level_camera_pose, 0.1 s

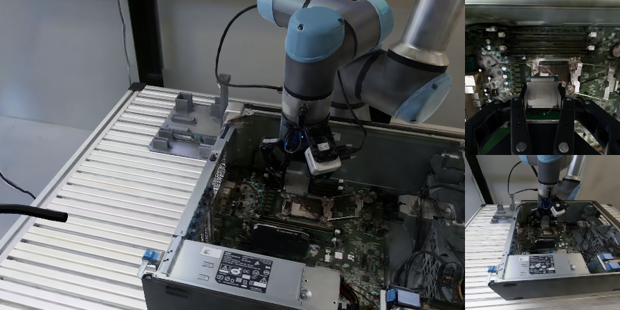R 117 550 593, 2 100 7, 97 0 -25, 45. Camera 639, 0 63 77, 100 0 0
R529638398502600507597500475045

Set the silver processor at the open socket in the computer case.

R535646399502600509597500475018
